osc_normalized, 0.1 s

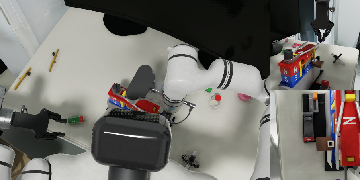R 244 -77 172, 0 0 -100, 94 -33 0, 10. L 184 228 171, 7 -92 -38, -100 -8 1, 35. Camera -44 -20 981, 42 5 -91, 13 -99 0

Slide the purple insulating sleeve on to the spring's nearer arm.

[-0.001, 0.011, -0.001, -0.001, -0.002, 0.005, 1.00, 0.000, 0.000, 0.000, 0.000, 0.000, 0.000, -0.15]
